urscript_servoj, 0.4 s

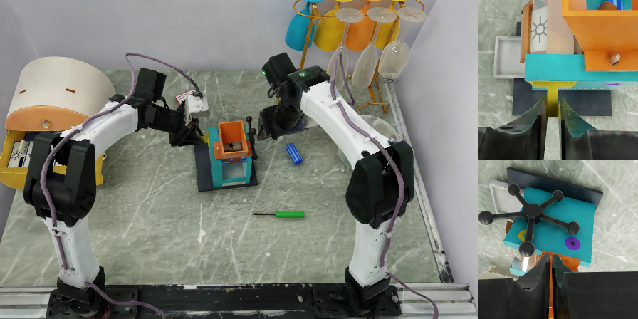R joints 26 111 103 -69 1 98, 371 -94 166, 22 8 -97, -93 -27 -23, 0. L joints -18 111 81 -28 49 51, 393 66 122, 10 -84 -54, -99 -12 0, 10. Camera -180 3 960, 52 -4 -85, -2 -100 3
servoj([0.4463, 1.9397, 1.7970, -1.2039, 0.0183, 1.7177]) # right
rq_move(255) # right
servoj([-0.3117, 1.9375, 1.4147, -0.4949, 0.8633, 0.8850]) # left
rq_move(226) # left

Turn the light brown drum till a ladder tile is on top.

servoj([0.4508, 1.9378, 1.7904, -1.1937, 0.0084, 1.7221]) # right
servoj([-0.3194, 1.9413, 1.4180, -0.4756, 0.8788, 0.8885]) # left
rq_move(255) # left
